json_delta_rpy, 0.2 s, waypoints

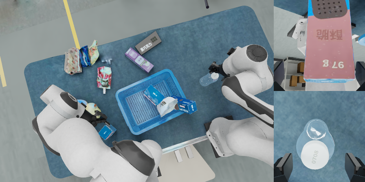R 294 -257 190, -1 0 -100, -77 -64 1, 62. L 190 386 194, -71 -43 -56, 53 -85 -1, 85. Camera 204 208 1158, 14 -4 -99, -29 -96 0

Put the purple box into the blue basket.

{"right": {"position": {"x": 9.8, "y": 8.6, "z": 43.1}, "rotation": {"roll": 0.2, "pitch": -0.7, "yaw": 1.5}, "grip": 0.87}, "left": {"position": {"x": 36.7, "y": 18.2, "z": 24.7}, "rotation": {"roll": -0.1, "pitch": 0.2, "yaw": 0.0}}}
